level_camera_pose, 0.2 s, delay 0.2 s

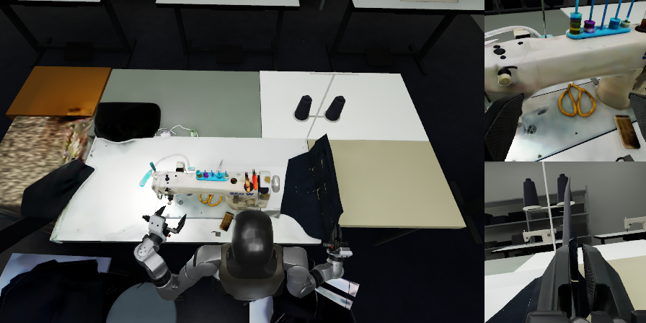R 400 999 256, 7 -44 90, 99 12 -3, 9. L -236 885 279, 37 27 89, 93 -3 -38, 82. Camera 1145, 1 87 49, 100 -2 0
R600750314507456590599512497009 L441721320537527589593497462082

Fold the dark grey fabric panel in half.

R594750314498460592599489498000
